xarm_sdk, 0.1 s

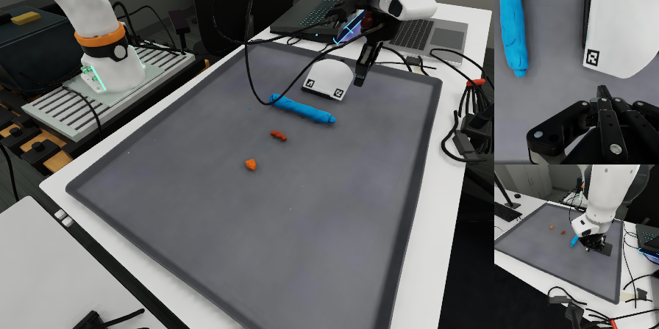R 661 265 63, -3 -1 -100, -2 100 -1, 0. Camera 755 -345 412, -39 50 -77, 82 57 -4
arm.set_servo_cartesian([660.5, 265.2, 62.7, -179.7, -1.7, -178.8])
arm.set_gripper_position(0)

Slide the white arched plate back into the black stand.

arm.set_servo_cartesian([658.6, 265.6, 35.2, -180.2, -0.5, -178.7])
